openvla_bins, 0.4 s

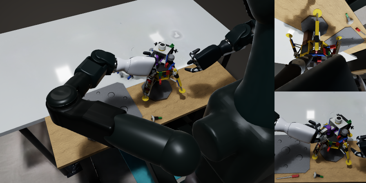R 207 -105 939, -62 29 73, -39 69 -61, 31, tips -29 55 215, -22 102 208, -28 67 143, -46 80 131, -69 89 130. L 64 -113 923, 56 -19 81, 80 39 -46, 12, tips 9 78 217, 3 111 213, 16 73 153, 34 84 140, 58 94 142. Camera 901, 0 -63 -78

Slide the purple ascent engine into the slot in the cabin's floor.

128 128 128 128 128 128 97 128 128 128 128 128 128 128 128 128 128 128 128 128 128 128 129 130 135 129 128 130 0 128 128 128 128 128 128 128 128 128 128 128 128 128 128 128
